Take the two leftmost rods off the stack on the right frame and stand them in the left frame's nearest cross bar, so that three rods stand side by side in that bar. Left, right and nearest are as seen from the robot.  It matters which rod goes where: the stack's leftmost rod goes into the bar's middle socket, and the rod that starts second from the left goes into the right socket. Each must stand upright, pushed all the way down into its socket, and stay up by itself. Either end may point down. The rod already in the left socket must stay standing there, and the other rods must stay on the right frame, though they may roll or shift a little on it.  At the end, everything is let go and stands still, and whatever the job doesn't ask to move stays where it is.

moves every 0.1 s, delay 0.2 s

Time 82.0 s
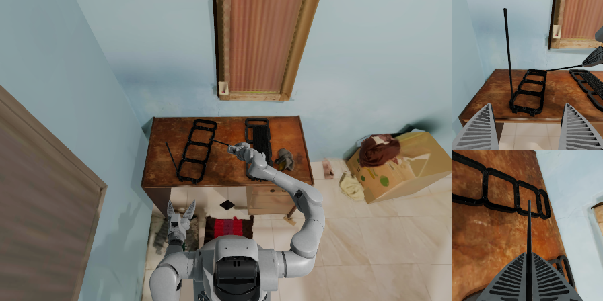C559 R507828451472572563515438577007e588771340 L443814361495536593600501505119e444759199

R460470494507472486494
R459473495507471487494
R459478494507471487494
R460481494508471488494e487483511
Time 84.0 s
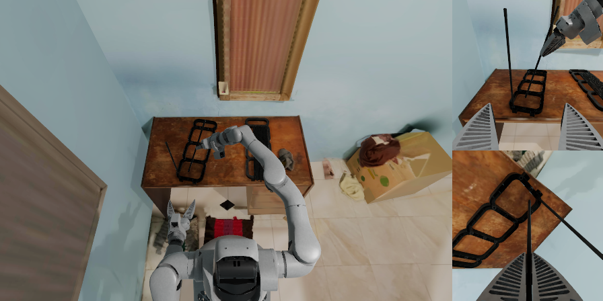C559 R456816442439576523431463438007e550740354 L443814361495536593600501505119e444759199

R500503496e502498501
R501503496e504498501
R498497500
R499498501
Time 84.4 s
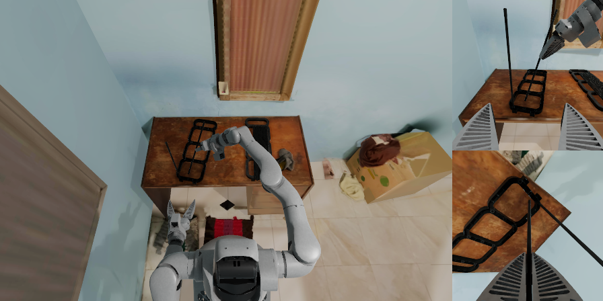C559 R456818441439576521431462438007e548741353 L443814361495536593600501505119e444759199

R499501497
R500502497
hold
hold
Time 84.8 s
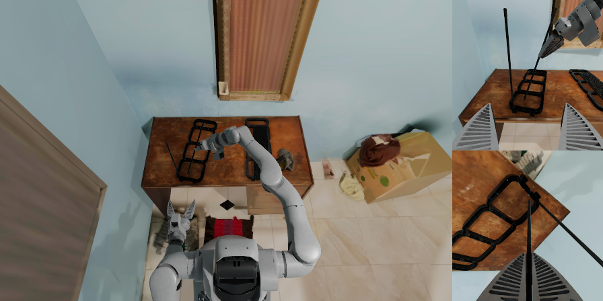C559 R455817441438576521432462437007e548740354 L443814361495536593600501505119e444759199

hold
hold
R499501492
R498502484
R499504487
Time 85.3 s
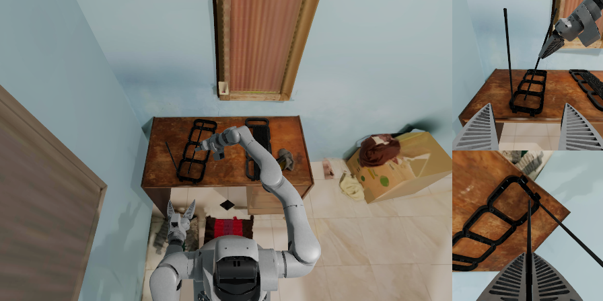C559 R455818440439576521432462437007e549740354 L443814361495536593600501505119e444759199

R500509492
R499510496
R498508499
R499507502
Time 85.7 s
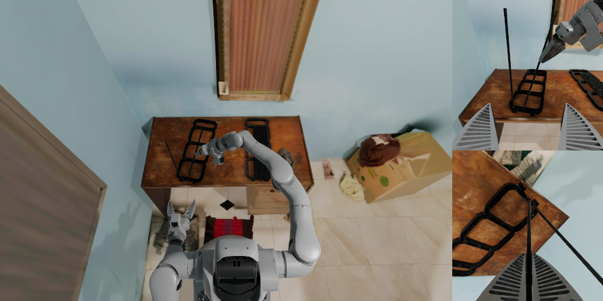C559 R455821435439577521432463437007e558741355 L443814361495536593600501505119e444759199

R499507502
R500505502
R500503501
R500501502
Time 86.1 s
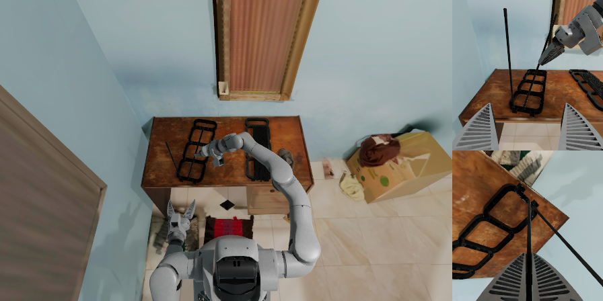C559 R454824434439576520432462438007e559742355 L443814361495536593600501505119e444759199

R501501502
R501501502
R501501502
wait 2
R500503501
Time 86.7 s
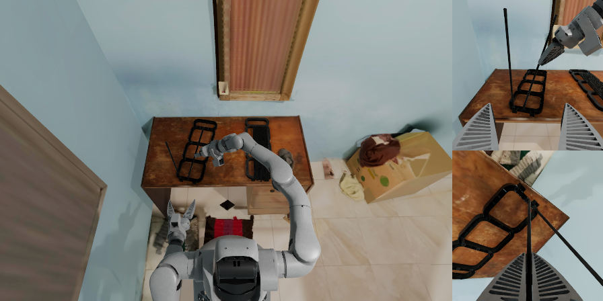C559 R454824434438576521432462437007e559743355 L443814361495536593600501505119e444759199

R500505501
R500504500
R499503500
R500503501
R500503501
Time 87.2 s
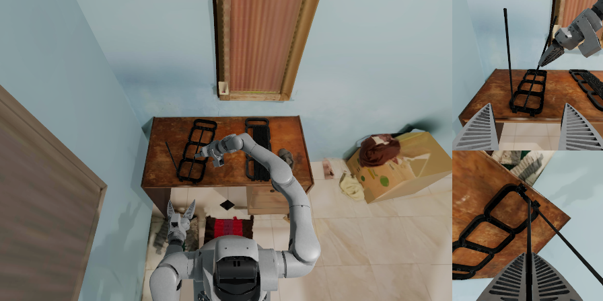C559 R455825435439576521432462437007e558743355 L443814361495536593600501505119e444759199

R501502501
R501502501
R501501501
R502501502
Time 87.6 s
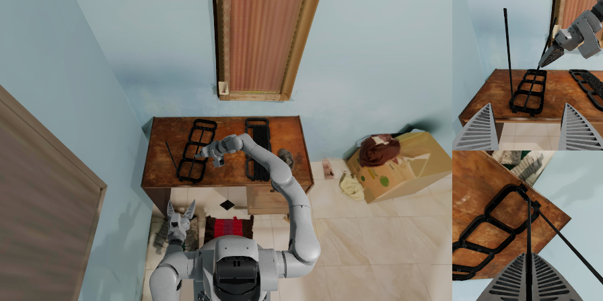C559 R455826435439576521432462437007e558744355 L443814361495536593600501505119e444759199

R501501501
hold
hold
hold
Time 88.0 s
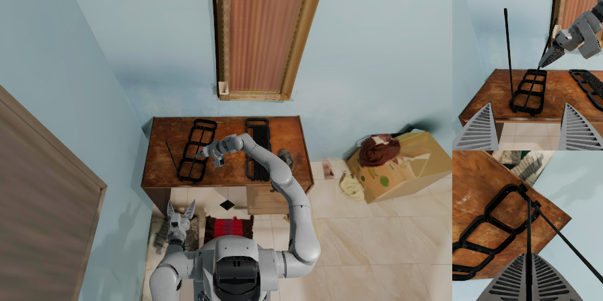C559 R455827435438576521432462437007e558744355 L443814361495536593600501505119e444759199

R496498496503499497494
R491496493505498495494
R485493487506499493494
R482492484507500491494
R478492481508499490494
R477493480508498490494
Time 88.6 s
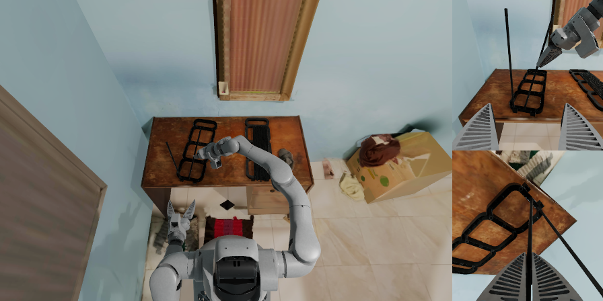C559 R452825433445579527429473435007e558742355 L443814361495536593600501505119e444759199

R484496486505498494494
R486497487504499495494
R486498487505500494494
R485498486505499494494
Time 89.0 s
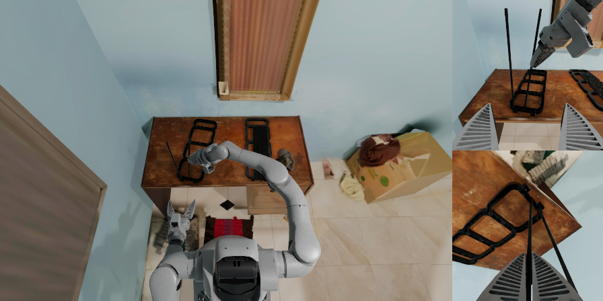C559 R446824428453582534428487432007e553740355 L443814361495536593600501505119e444759199

R486498489504499496494
R489499491503500497494
R491500493502500497494
R492500494502500498494
